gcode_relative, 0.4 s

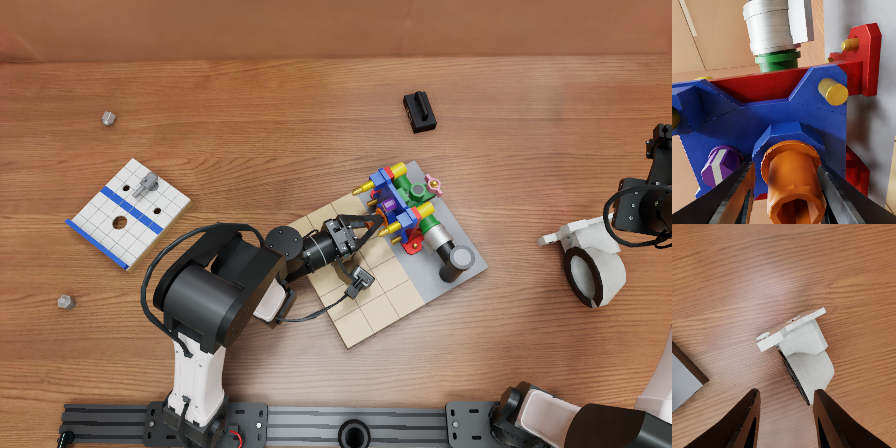R 285 -386 260, 38 -17 -91, -23 -97 9, 34. L 326 -33 99, 47 -88 -7, 9 13 -99, 37. Camera 25 33 888, 36 0 -93, 0 -100 0

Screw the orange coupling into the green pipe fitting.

T1 G91 G1 X0.0 Y0.0 Z0.0 A0.0 B0.0 C0.0 S34.2
T2 G91 G1 X0.8 Y-0.5 Z0.0 A-17.2 B30.8 C-2.0 S35.9
